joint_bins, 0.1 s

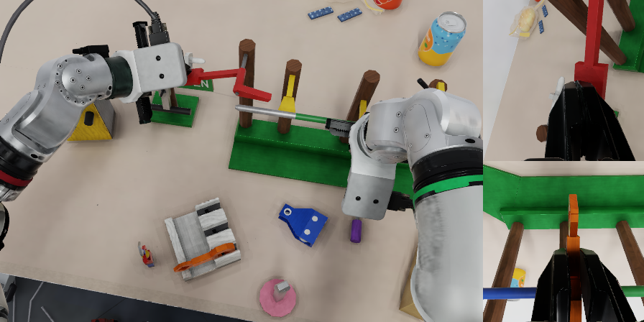R joints -120 -49 115 43 -28 -65 29, 385 -156 157, 38 1 -93, -4 100 0, 9. L joints -74 57 -40 10 -19 28 -44, 432 104 198, 68 -52 -53, -72 -33 -60, 0. Camera 75 -59 662, 45 10 -89, 22 -97 0

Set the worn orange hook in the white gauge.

129 133 128 134 130 125 128 0 128 128 128 128 128 128 128 0
